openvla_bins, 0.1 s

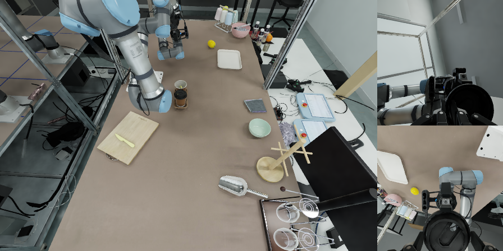R -109 -685 1059, 7 -27 96, -98 14 12, 88. L -100 -651 1078, -1 25 -97, -16 -96 -24, 16. Camera 914, 1 -57 -82

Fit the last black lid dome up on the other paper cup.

128 128 128 128 128 128 255 128 128 128 128 128 128 1
